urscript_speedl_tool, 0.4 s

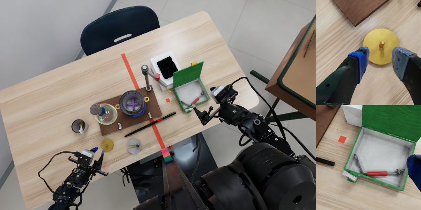R 173 580 145, -53 62 59, 74 0 67, 92. L -251 704 -57, 27 69 68, 93 0 -37, 26. Camera 770, 0 98 20, 100 0 0

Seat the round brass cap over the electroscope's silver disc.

speedl(in_tool([0.000, 0.000, 0.000, 0.00, 0.00, 0.00]), a=5) # right
rq_move(0) # right
speedl(in_tool([-0.029, 0.014, 0.077, 0.00, 0.00, 0.00]), a=5) # left
rq_move(184) # left
